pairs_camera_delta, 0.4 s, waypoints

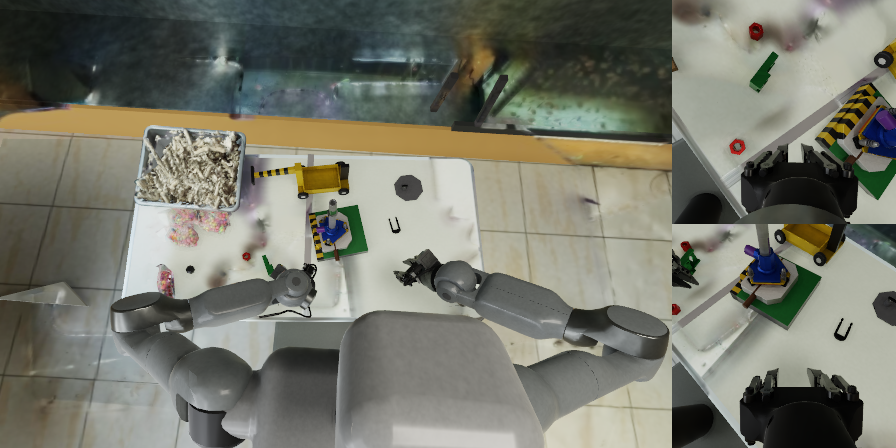R 198 135 1283, -30 0 95, 71 -67 23, 44. L -98 160 1327, 0 -1 100, 54 -84 -1, 21. Camera 1388, 1 -31 -95

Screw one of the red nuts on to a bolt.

R: position x=+0 y=+0 z=+0 grip=+2 | L: position x=-18 y=+29 z=-5 rotation rx=-4.9 ry=-0.5 rz=-26.1 grip=+7
